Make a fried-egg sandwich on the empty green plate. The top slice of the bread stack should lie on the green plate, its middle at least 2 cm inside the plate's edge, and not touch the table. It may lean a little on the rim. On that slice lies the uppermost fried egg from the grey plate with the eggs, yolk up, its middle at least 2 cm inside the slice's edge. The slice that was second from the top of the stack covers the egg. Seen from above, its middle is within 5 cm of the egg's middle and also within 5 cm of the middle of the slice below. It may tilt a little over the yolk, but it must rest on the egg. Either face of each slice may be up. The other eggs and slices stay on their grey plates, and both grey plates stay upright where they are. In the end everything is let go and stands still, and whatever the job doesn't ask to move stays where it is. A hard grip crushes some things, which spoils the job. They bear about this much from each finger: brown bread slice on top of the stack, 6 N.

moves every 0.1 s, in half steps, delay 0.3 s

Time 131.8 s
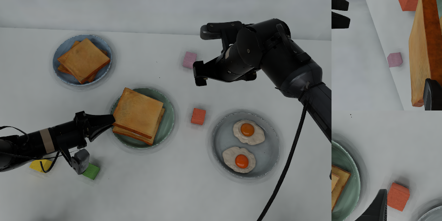C568 R530639321488597522598509516086 L466651299585532542472595484007

L496522498493502520524
L490526495490502529511
L486530493490502533500
L482532493490502533500
L480532495490502533500
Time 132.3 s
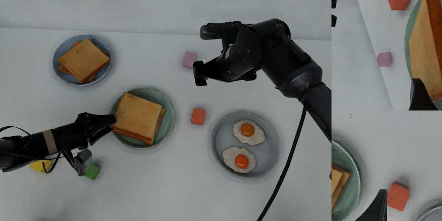C568 R530639321488597522598509516086 L466655298582540541466591478030

L476520493493504524500
L469508492499504514500
L461492488502502508500
L453482485504502506500
L452462477512494507500
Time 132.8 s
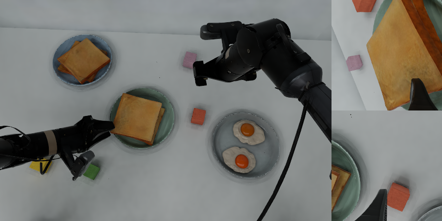C568 R530639321488597522598509516086 L462661295575556535452583471030

L454446475520488507500
L454438475527480510500
L455436479531478512500
L457440481533476514540
L459444481535478516540
